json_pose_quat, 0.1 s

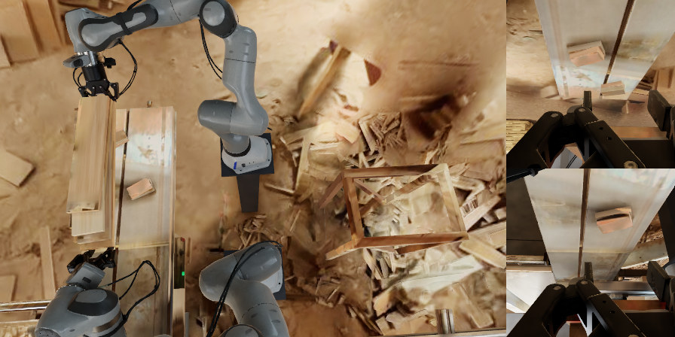R 485 -362 273, -4 67 -74, -100 -7 0, 56. L 448 159 275, 3 -69 -72, 100 6 -2, 56. Camera -33 322 1355, -2 -35 -94, -100 7 0
{"right": {"position": [0.485, -0.362, 0.273], "rotation": [0.248, -0.681, 0.637, 0.262], "gripper": 0.056}, "left": {"position": [0.448, 0.159, 0.275], "rotation": [0.264, 0.636, 0.677, -0.260], "gripper": 0.056}}

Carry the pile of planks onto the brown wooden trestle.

{"right": {"position": [0.473, -0.325, 0.334], "rotation": [0.259, -0.670, 0.640, 0.274]}, "left": {"position": [0.445, 0.173, 0.335], "rotation": [0.267, 0.641, 0.670, -0.264]}}
